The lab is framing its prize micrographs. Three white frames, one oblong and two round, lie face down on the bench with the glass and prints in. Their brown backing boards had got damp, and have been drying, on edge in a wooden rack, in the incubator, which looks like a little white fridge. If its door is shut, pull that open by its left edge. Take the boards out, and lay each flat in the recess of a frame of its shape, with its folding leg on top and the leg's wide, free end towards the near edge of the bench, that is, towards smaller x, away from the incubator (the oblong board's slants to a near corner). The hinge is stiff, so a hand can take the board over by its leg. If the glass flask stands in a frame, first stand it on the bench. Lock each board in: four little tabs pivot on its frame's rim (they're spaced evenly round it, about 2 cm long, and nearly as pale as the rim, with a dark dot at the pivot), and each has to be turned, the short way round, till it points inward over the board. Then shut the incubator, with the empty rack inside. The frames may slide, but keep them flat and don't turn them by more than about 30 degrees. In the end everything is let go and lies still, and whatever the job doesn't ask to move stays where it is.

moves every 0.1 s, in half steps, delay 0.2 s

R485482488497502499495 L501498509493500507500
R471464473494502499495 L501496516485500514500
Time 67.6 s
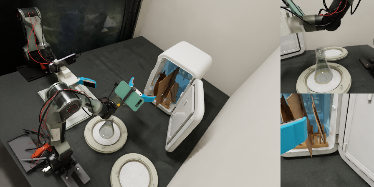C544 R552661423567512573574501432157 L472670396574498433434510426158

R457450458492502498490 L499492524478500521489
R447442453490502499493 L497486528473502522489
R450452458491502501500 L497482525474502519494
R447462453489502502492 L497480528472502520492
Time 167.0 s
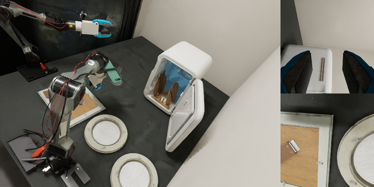C544 R479692434489594532570530436023 L488636521596498530494401511050

R595482511535502461500
R596480513534500460500
R596478513531500459500
R567482512522500472500
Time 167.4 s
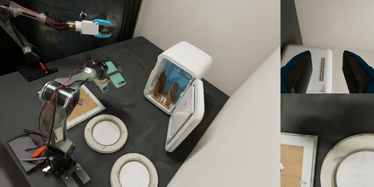C544 R493690434506588547575527440023 L488636521596498530494401511050

R569482511521500470500
R575480510522498467500
R562484508520498471500
R569480508518498469500
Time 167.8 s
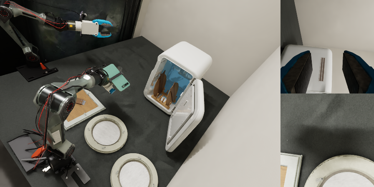C544 R505688435521579557579520443023 L488636521596498530494401511050

R575478510521500466500
R567480509518500469500
R572478509517500468500
R578478507516500466500
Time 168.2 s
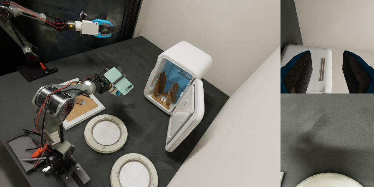C544 R517687434533570564582512444023 L488636521596498530494401511050

R571486507514500470500
R574490505514500470505
R577492506515498467505
R573490506513498468500
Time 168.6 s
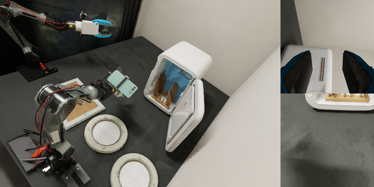C544 R529683435544557569583503444024 L488636521596498530494401511050

R575488507513498468500
R580486506515498467500
R577488506513500468500
R571488504514498470500
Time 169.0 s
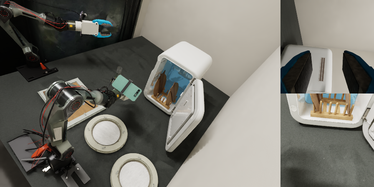C544 R542682434553545572582492444027 L488636521596498530494401511050

R563488505512498471500
R555486505513498475500
R546484509512498478500
R532482510510498482500
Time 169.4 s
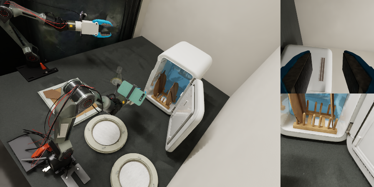C544 R554682434559533574580483443027 L488636521596498530494401511050

R527482509509498485500
R523486507509498485500
R522488505509498487500
R519488504509498487500
